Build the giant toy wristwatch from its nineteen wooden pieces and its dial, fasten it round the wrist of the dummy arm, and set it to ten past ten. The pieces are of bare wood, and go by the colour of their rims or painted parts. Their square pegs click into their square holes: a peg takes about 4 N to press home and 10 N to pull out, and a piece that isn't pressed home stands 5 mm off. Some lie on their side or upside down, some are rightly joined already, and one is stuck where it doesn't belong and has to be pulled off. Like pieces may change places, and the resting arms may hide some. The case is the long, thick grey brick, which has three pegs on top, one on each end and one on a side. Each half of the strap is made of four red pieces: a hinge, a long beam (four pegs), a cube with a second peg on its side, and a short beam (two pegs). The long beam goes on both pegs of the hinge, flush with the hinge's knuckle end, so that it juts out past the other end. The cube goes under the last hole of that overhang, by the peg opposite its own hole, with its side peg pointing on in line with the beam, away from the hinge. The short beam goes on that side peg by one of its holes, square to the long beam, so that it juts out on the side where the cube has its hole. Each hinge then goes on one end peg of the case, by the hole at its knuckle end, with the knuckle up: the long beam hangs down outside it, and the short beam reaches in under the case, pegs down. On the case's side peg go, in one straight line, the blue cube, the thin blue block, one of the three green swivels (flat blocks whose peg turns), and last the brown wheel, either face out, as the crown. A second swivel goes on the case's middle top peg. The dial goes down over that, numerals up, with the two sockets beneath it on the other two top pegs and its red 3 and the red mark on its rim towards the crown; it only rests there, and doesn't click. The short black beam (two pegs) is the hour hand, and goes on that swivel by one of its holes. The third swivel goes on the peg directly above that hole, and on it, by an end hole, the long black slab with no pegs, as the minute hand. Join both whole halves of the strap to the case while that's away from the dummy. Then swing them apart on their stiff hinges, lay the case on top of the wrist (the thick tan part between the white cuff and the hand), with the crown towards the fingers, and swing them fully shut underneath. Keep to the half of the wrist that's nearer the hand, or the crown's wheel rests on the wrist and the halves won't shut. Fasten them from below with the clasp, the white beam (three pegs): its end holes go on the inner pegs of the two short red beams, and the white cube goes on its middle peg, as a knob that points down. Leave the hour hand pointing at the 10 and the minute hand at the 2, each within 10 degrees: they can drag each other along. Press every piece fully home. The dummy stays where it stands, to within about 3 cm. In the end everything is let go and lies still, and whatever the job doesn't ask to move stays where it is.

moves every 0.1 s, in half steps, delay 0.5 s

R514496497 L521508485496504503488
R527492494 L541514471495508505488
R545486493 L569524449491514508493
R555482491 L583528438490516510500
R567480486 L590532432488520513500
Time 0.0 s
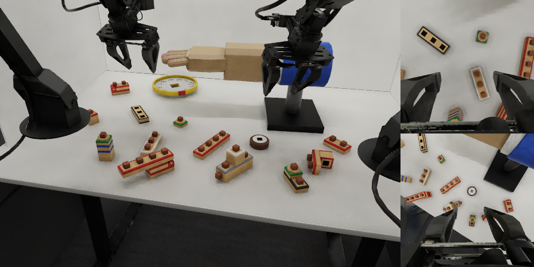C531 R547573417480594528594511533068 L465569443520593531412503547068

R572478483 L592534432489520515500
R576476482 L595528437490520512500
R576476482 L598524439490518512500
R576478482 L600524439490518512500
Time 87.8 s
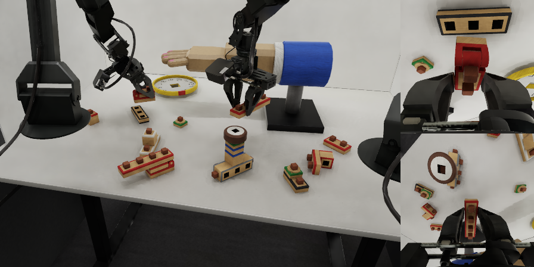C531 R534587428499600500431499573031 L470599469546587518537499407031

R583486475500514500490 L593500407500524500490
R584490470500514498490 L591500408498524500490
R581498465500516498490 L594502413498524500490
R580508463500516500490 L597506417498524500490
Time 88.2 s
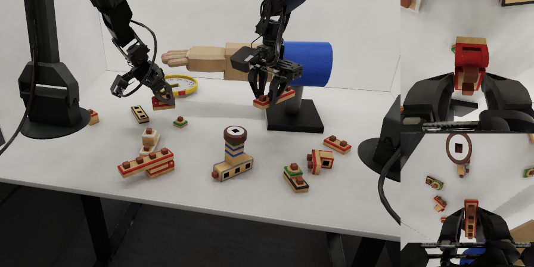C531 R549583426499600500438499579031 L487598454548587514528500404031

R575522460500514500490 L606512431500526500490
R571534457498514500490 L613518446500526500490
R562542453498514498490 L617524453500526500490
R558546453500516498490 L618526459500528500490
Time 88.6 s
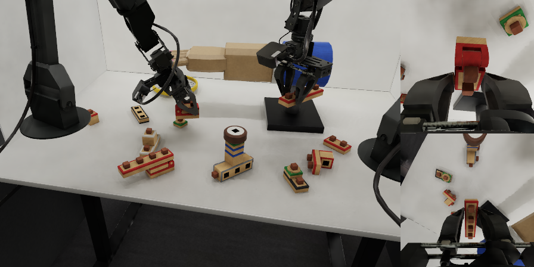C531 R561581422499600501445499583031 L503598440549587507515500401031

R552548453500512498490 L619528461500528500490
R546544456498510500490 L617532462500528500490
R535536464498508500490 L586544472500520500490
R525528470498508500490 L553558481500512500490
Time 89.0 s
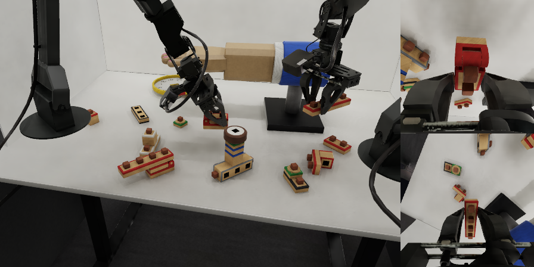C531 R575586414499600501453499589031 L525600428550587498496500400031

R510516482 L524542495
R503510487 L503530495
R501506494 L504504501
R499506494
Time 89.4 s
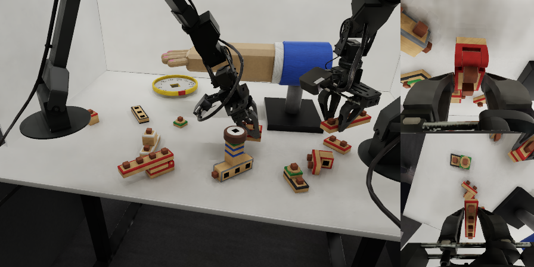C531 R582592409499600502459498591031 L542606422549587490482499402031

R499506494
R498506492
R498506492
R499504496
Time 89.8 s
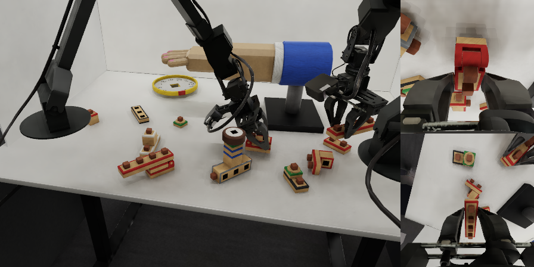C531 R584594407499600502461498592031 L545611421548587489480499402031

hold
hold
hold
hold
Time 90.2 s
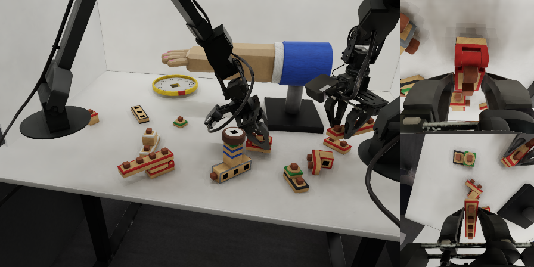C531 R584594407499600501461498592031 L545611421548587490480499402031

hold
L498506500
L498510500
L500512498
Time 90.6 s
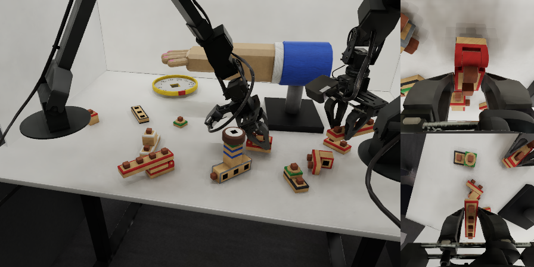C531 R584594406499600501461499592031 L545611421549587490480499402031

L500510500
L500510498
L500508498
L500508498
L500504500
hold
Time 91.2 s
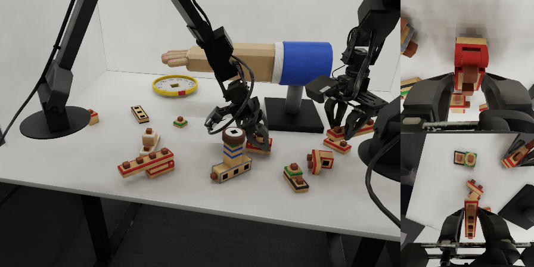C531 R584594406499600501461499592031 L545613421549587490480499402031

hold
hold
hold
hold
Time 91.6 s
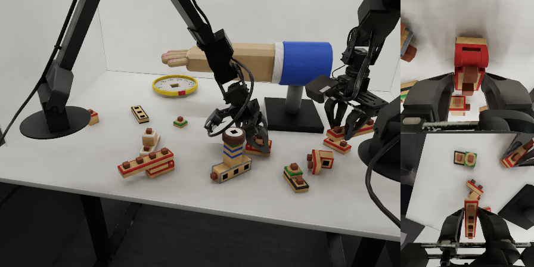C531 R584594406499600501461499592031 L545614421549587490480499402031

L500500498502502500518
L500500500500500500518
L500500498500500500516
L500500500
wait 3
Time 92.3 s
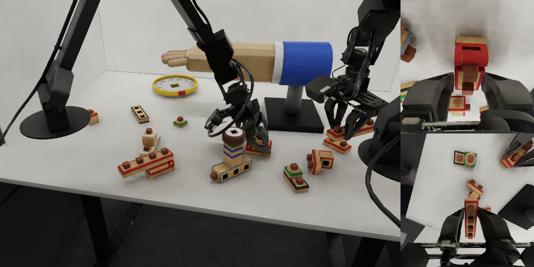C531 R584594406499600501461499592031 L545614421549587490480500402046

L511476502
L525452503
L515412513502488491500
L499384523507476482500
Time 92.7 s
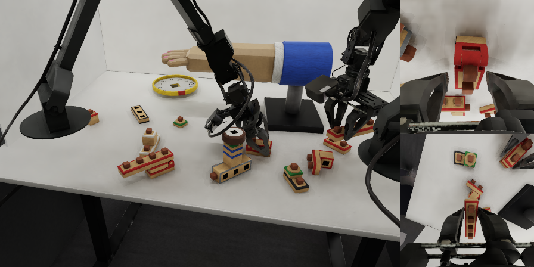C531 R584594406499600501461499592031 L545614421549587490480500402048

L455384530507458476508
L418398539507444474508
L397410546507434476505
L391414545508428478500
L386422542507428484500
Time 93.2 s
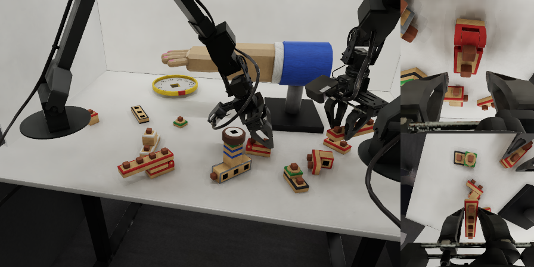C531 R584594406499600501461499592031 L547603422552585493486500401048

L382426541505426487500
L399446533502440491500
L420464527501452496500
L425480524498454500500
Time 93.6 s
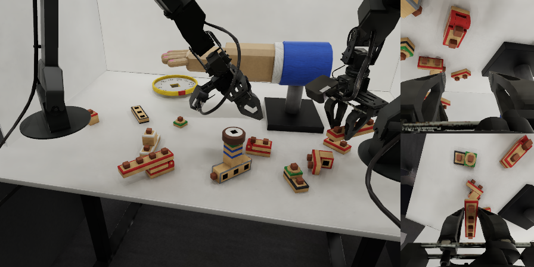C531 R584594406499600501461499592031 L533586428562576518521506402056

L421488524496452501500
L401496526494440501500
L382500530495430505500
L372504534491422508500
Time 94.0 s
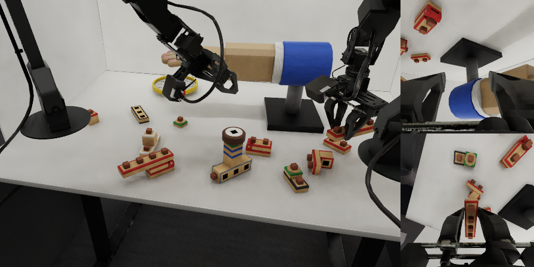C531 R584594406499600501461499592031 L516574434557570543554507416056

L368506535487422509500
L364508536483420508500
L363508536479420506500
L366510536472422504500
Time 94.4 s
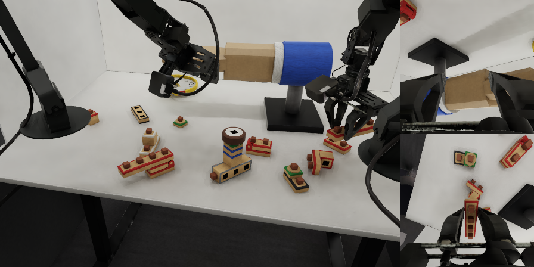C531 R584594406499600501461499592031 L501572439539571558580505440056

L371508537470424502500
R471502510500512500490 L373524538467428497500
R441504520500524500490 L376544534464432493500
R402506539500538500490 L380560533463436487500
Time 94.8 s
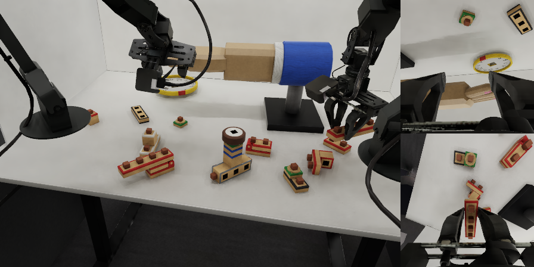C531 R584594406499600501461499592031 L478572445507578562598506482056

R382504553502544500490 L386570532464440485500
R370504555502548502490 L390576531465442479500
R369504556504548501490 L392578530464446475500
R369506556502548502490 L394580530467448468500
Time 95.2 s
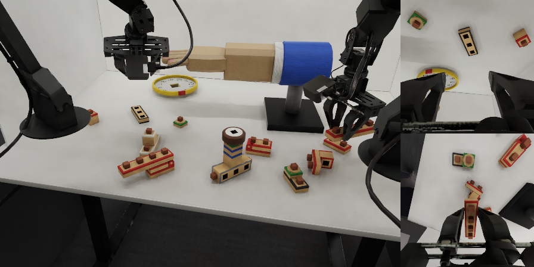C531 R580595406499600500469500595031 L456576451484588544597505524056

R369508556502548502490 L396582532470450465500
R403528543502534502490 L421582522478460474500
R435546530504520501490 L446580515486472480500
R468532521504510501490 L477552507492486489500
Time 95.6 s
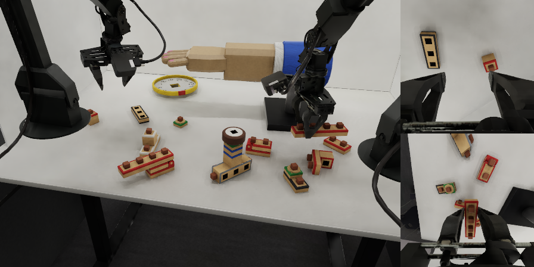C531 R559597414500600500500500600031 L437588456484597518585504553056

R483508518505504503490 L491524504497494495500
R489496515 L494506501
R488492513 L496504499
R490492512 L494502499
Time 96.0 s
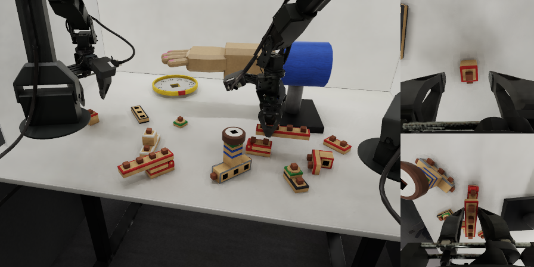C531 R543603420501600499524501597031 L422602460498600501570500572056

R490490512 L494502499
R490492510 L496502499
R493492507
R497494505
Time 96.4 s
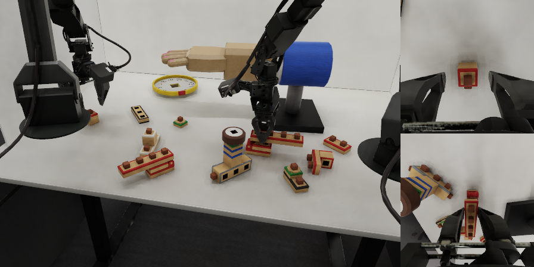C531 R542605420501600499525501597031 L421604461500600501569499573056

R498496500
R498496502
R498496502
hold
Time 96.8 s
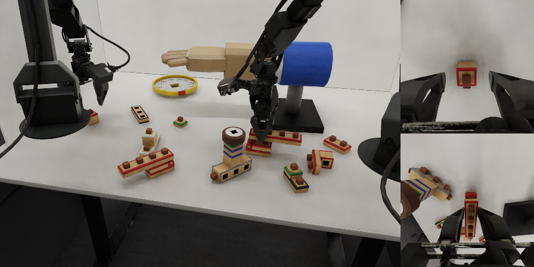C531 R541605422500600500525500597031 L421604460500600500568499573056

hold
hold
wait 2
R498504498500502498490
R494506501501502496490
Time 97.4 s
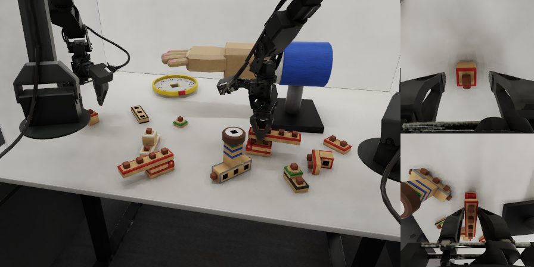C531 R541604422500600501525499597031 L421604460501600500568499573056

R494508501
R500510498
R502512498
R504514497
R504514497
R504514497
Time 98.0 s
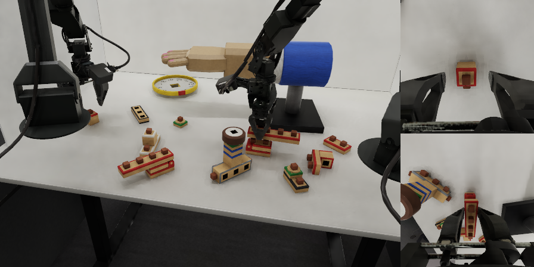C531 R540604422500600502526498596031 L421604460501600500568499573056

R504512497
R503512495
R503512495
R504512497
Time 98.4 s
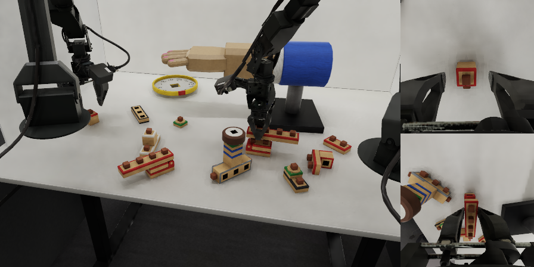C531 R540604423501600502526497597031 L421604460501600500568499573056

R503510495
R502506500
R502504498
hold
R500504500
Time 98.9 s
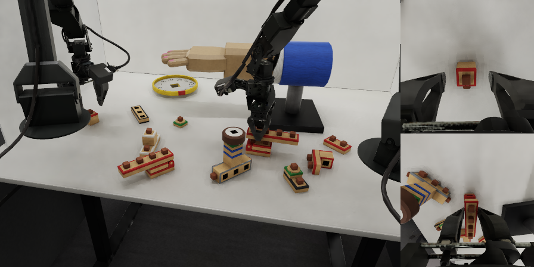C531 R540605422501600502526498597031 L421604460501600500568499573056

R500504500
hold
R502504498
R502504498
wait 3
R500504500
hold
R502504498
R502498498
R500490500
R500490498
R500490498
R500492498
R498492500
R498494500
R498496500
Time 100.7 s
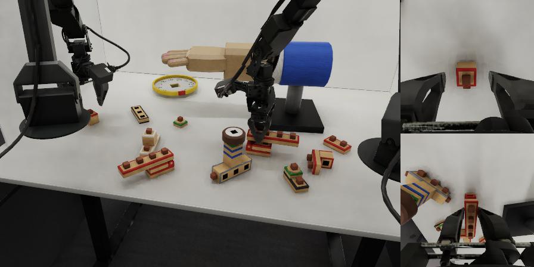C531 R540606422502600501526499597031 L421604460501600500568500573056

R498496500
R498496500
hold
hold
R500498498
R500498498
R500500498
hold
R502502498
hold
R502502498
R502504498
R502504498
R502504498
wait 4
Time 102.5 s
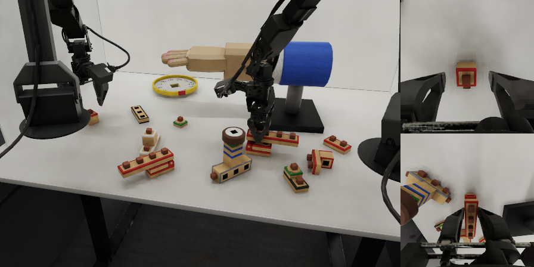C531 R540606422501600502526498597031 L421604460501600500568499573056

R502504498
hold
R502496500
R502490498
R504490497
R504492499
R502494500
R502496500
R500498502
R502500500
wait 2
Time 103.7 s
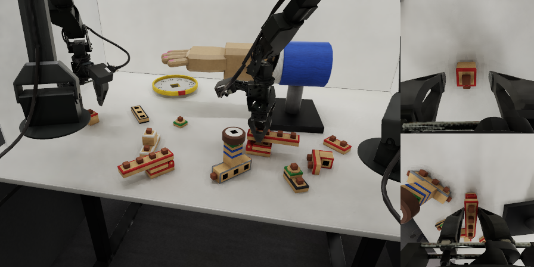C531 R540606422501600502526498597031 L421604460501600500568499573056

R500500502
hold
R500502502
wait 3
R502504502
R500504500
R502506500
R500506500
R500506500
R502504498
hold
hold
R502502500498502498490
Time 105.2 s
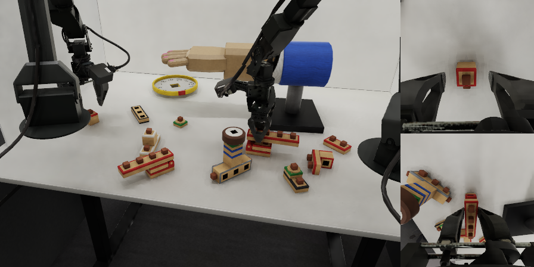C531 R540606422501600502526498597031 L421604460501600500568499573056

R502502502
hold
R500504502
R500506502
R500508500
R500508500
R498506502
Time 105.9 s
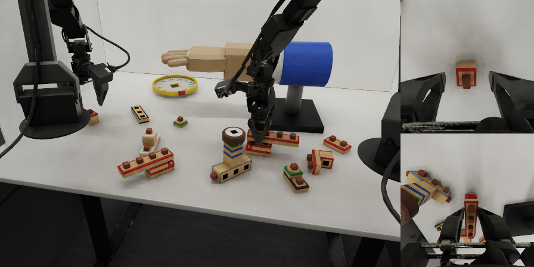C531 R540606422501600502526498597031 L421604460501600500568499573056

R500506502
R500506502
R503510495498500498490
R503514493
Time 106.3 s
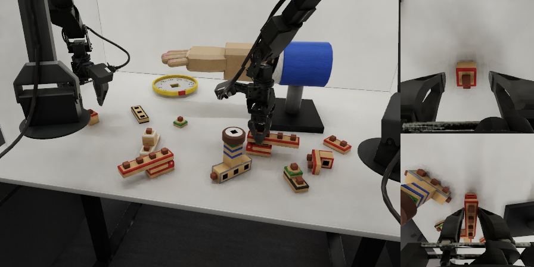C531 R540607422502600501526499596031 L421604460501600500568499573056

R504516491
R506518491495502497490
R506518491
R509518484493502497490
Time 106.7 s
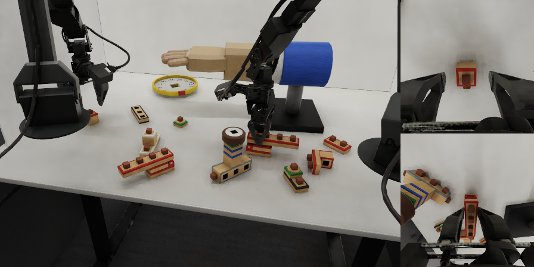C531 R540608422502600501526499596031 L421604460501600500568499573056

R509520484493502497490
R509524482493500495490
R500500500500500500490
R500500500
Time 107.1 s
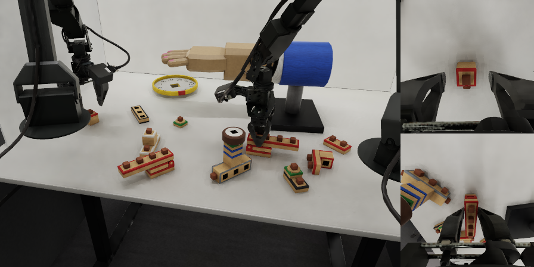C531 R540609422502600501526499596031 L421604460501600500568499573056

R504504497
R503504495
R501504496498500498522
R501504496498500498522
R503504493498500498519
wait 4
R502472498500504500500 L504494497506500507500
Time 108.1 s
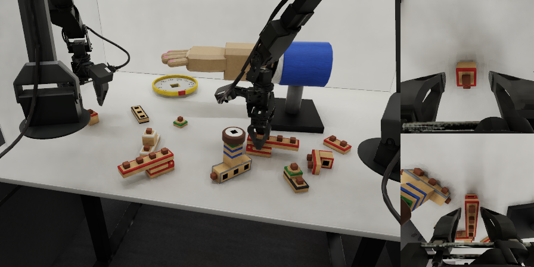C531 R540609421503600500526499596051 L421604460501600500568499573056

R502444500500506500500 L505488495513500514500
R515434503502532502500 L511480492521502522500
R526438507505558503500 L516476490524504526500
R535454509505574503500 L515496493521506522500
R540466508502576502500 L509518494516506519500
R540474506502576502500 L503522495510504510500
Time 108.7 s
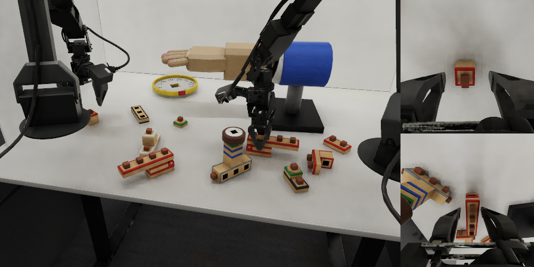C531 R541606420504600499528500596052 L420604460497600503567500575056

R540474506502576502500 L503520495503506505500
R540474506505578503500 L501514494
R540474506505578503500 L502512491
R540478506504576501500 L502510491
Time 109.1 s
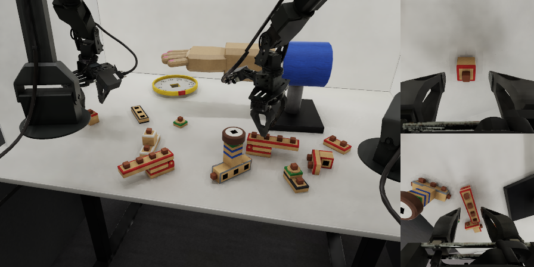C531 R546599421503600499563499577052 L422602459483597516566499575056

R540480506502576502500 L505508493
R540484506502576502500 L505508493
R542488506502578502500 L503506493
R542492506504576501500 L501504496
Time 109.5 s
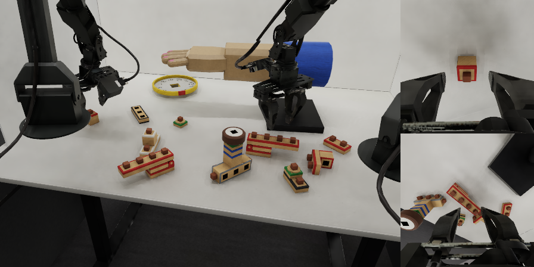C531 R553595421502600499592498538052 L422604460481596519568499573056

R542492506504576501500
R542494506504576501500
R542494506502576502500
R542494506502576502500
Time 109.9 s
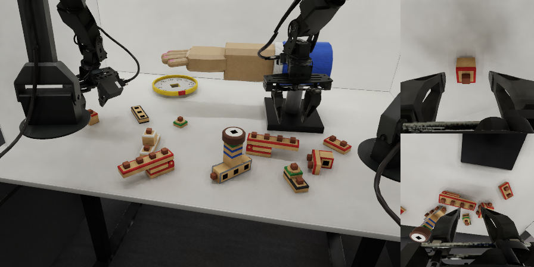C531 R560594421502600498600498490052 L422605459481597518568500573056

R540494508504576501500
R542494508504576499500
R542494508504576499500
R542498506502576500500
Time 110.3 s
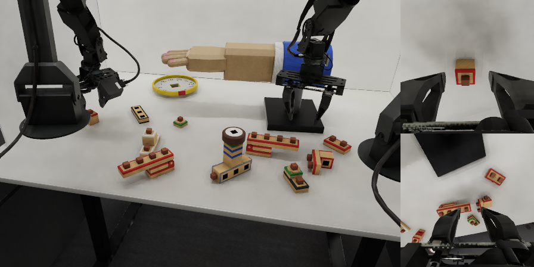C531 R567593422501600498583498445052 L422605459481597518568500573056

R544500505502576500500
R542504506504576501500
R544510503502576502500
R544514503502576500500
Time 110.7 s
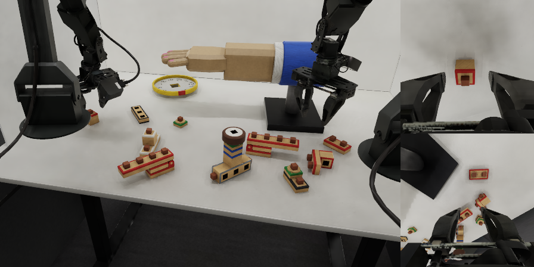C531 R573593422500600499547499412052 L422605459481597518568500573056

R544516503502576500500
R543518501500574500500
R545520501500574500500
R545522501500574500500
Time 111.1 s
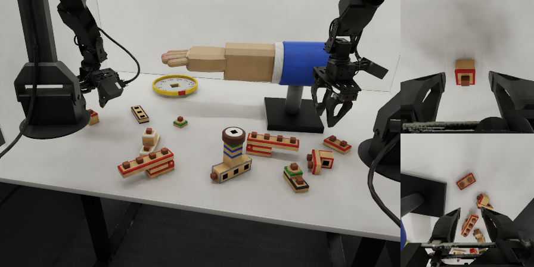C531 R580594423500600500500500400052 L422605459481597518568500573056

R545524501500574500500
R535540503500560500500
R527556501498546500500
R517540503500524500500
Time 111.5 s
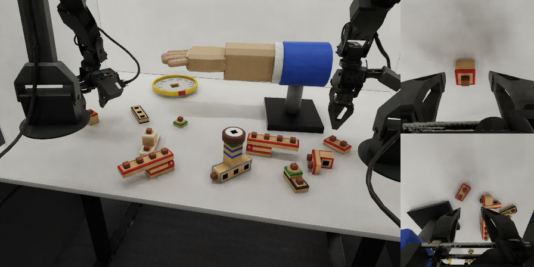C531 R588596424500600501453501412052 L422605459481597518568500573056

R510520500500508500500
R505508497
R503504495
R503504495
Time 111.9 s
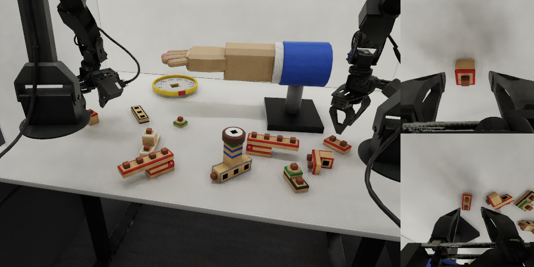C531 R594603424500600501422501437052 L422605459481597518568500573056

R501502496
hold
hold
hold
